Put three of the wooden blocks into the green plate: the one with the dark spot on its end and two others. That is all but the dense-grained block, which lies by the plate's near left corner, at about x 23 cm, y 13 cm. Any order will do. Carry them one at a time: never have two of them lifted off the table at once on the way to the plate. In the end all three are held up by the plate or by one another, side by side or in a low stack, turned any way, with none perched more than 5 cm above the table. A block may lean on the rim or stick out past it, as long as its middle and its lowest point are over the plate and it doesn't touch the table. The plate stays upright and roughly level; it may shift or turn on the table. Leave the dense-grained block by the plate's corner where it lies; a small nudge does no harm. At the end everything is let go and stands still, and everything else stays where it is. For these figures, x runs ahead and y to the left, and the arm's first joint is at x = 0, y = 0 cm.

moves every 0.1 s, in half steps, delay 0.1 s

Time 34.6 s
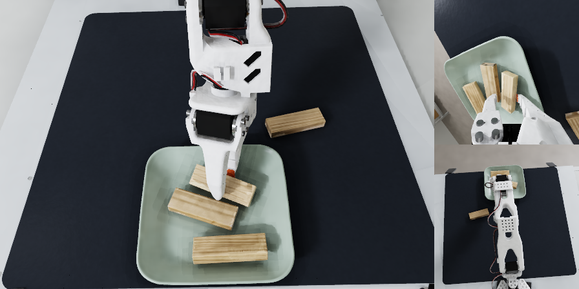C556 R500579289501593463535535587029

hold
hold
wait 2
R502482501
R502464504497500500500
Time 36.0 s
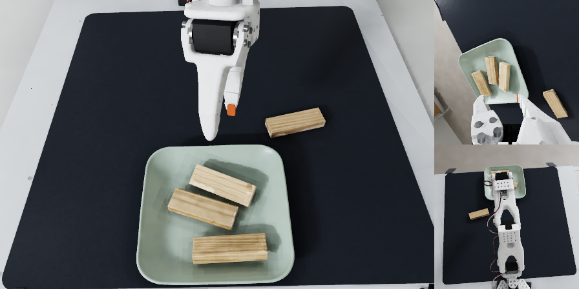C556 R501564298501593462534535587045

hold
hold
hold
hold
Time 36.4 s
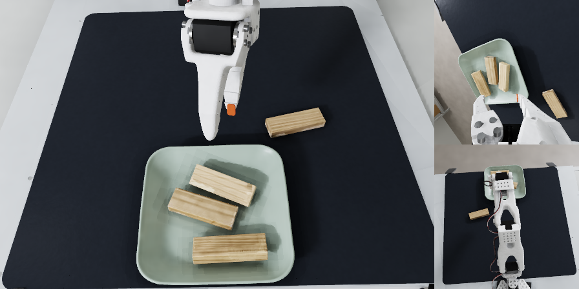C556 R500564298501593462534535587045

hold
hold
hold
hold
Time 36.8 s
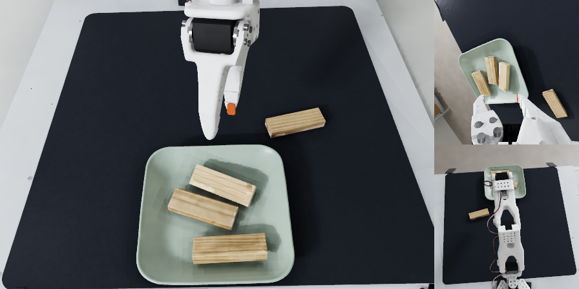C556 R500564298501593462534535587045

hold
hold
hold
hold
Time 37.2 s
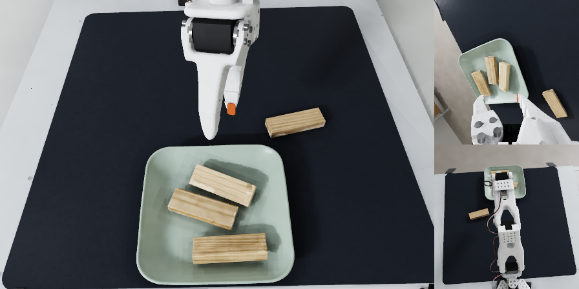C556 R501564298501593462534535587045

done
